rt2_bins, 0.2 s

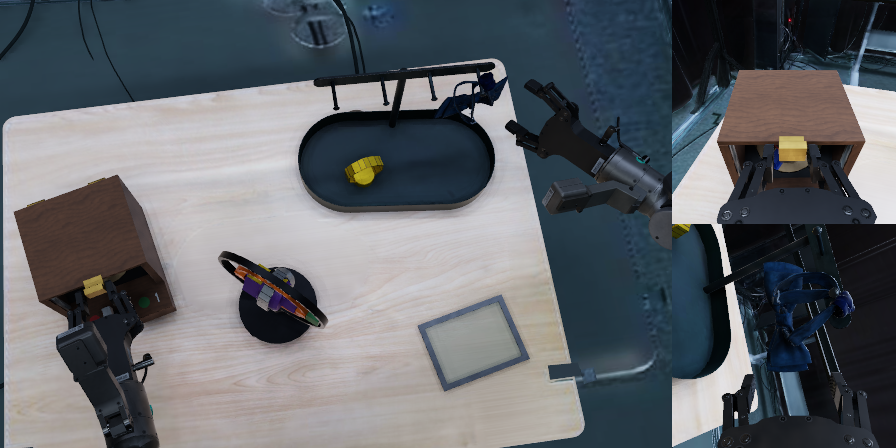R 570 -329 116, 76 64 -11, 33 -24 91, 70. L 372 275 141, 93 24 -27, 25 -97 -1, 32. Camera 120 -1 1121, 30 -4 -95, -13 -99 0

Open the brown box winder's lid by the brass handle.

0 128 128 128 128 128 128 4 129 128 128 128 128 127 168
